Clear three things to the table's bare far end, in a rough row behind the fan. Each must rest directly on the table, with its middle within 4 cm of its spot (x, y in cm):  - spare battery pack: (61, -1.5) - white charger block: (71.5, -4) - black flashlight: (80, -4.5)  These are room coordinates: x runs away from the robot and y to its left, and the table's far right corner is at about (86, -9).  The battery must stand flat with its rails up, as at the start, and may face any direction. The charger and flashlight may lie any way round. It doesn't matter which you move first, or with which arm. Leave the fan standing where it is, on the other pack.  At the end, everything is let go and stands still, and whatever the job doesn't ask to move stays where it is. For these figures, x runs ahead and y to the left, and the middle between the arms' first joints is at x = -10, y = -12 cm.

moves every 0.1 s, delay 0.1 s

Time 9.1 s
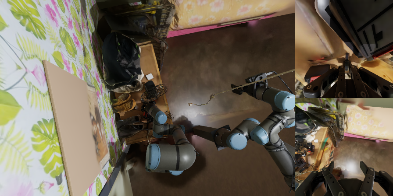C583 R631750305484588545594500534088 L492852283462584537415484449015

L521478490501498500490
L524476488501496500490
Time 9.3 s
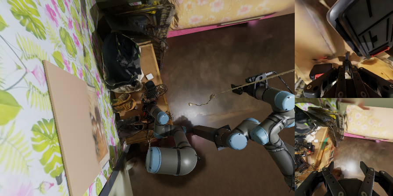C583 R631750305484588545594500534088 L494849282462584537416484449015

L517484492501497500490
L508493497
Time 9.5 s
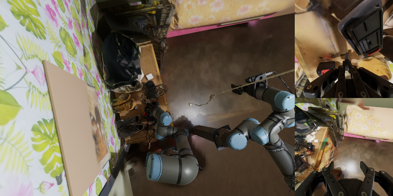C583 R631750305484588545594500534088 L500844280461584537417485446015

hold
hold
